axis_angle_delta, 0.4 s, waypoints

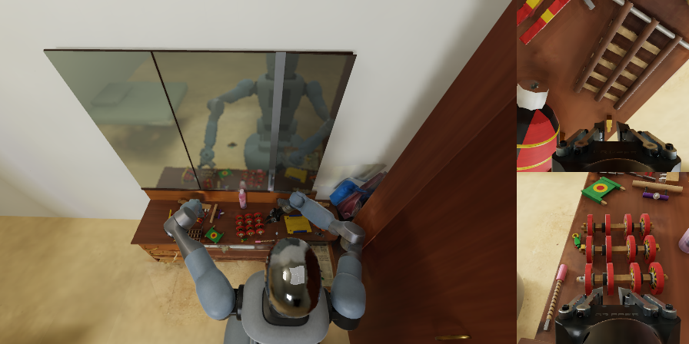R 533 47 87, -10 61 -79, 99 16 0, 23. L 434 622 29, -27 47 -84, -86 -50 0, 18. Camera -124 76 1340, 66 2 -75, 3 -100 0

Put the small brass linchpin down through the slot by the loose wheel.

right position: 0.0 1.9 -2.3; rotation: 0.71 0.04 0.70 0.8; gripper: 2.2
left position: -0.3 0.9 -1.5; rotation: 0.54 0.66 0.52 0.9; gripper: 1.5
